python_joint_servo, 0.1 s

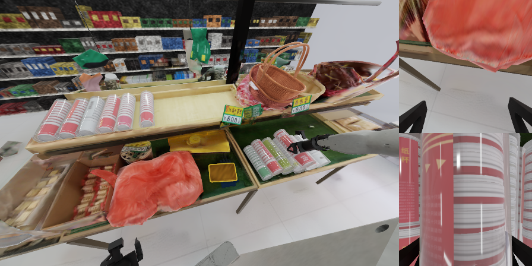R joints -40 -105 87 89 -102 -14 5, 342 -786 231, 50 -14 -86, -29 -96 -1, 75. L joints -37 9 5 -121 3 33 0, 376 294 130, 78 6 -62, -2 -99 -12, 89. Torso joints -275. Base. Head -28 42. Camera 177 27 858, 65 -35 -67, -47 -88 0
right.servo_j([-0.700, -1.839, 1.522, 1.561, -1.782, -0.244, 0.082])
right.gripper.move(0.075)
left.servo_j([-0.647, 0.155, 0.083, -2.119, 0.048, 0.581, -0.002])
left.gripper.move(0.089)
torso.move(-0.275)
base.move(0.000, 0.000, 0.000)
head.move(-0.489, 0.737)

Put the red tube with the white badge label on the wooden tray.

right.servo_j([-0.701, -1.839, 1.519, 1.561, -1.782, -0.242, 0.081])
right.gripper.move(0.065)
head.move(-0.488, 0.737)
